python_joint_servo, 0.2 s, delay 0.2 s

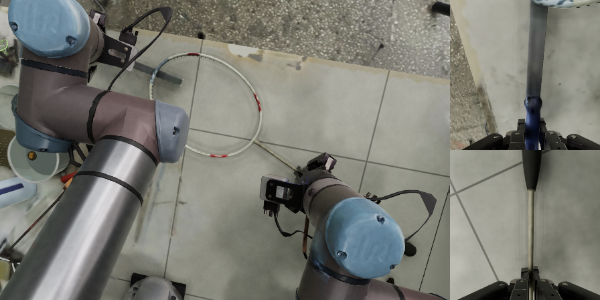R joints 87 -86 136 -141 -87 -68, 398 -75 33, 3 6 -100, -91 42 0, 7. L joints 88 -66 109 -136 -70 -83, 578 403 39, 5 35 -94, -99 15 0, 19. Camera 500 55 642, -13 6 -99, 18 -98 -9
right.servo_j([1.510, -1.504, 2.367, -2.454, -1.517, -1.187])
right.gripper.move(0.007)
left.servo_j([1.532, -1.143, 1.901, -2.366, -1.221, -1.441])
left.gripper.move(0.019)

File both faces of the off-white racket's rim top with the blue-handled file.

right.gripper.move(0.000)
left.servo_j([1.599, -1.129, 1.856, -2.360, -1.233, -1.371])
left.gripper.move(0.000)
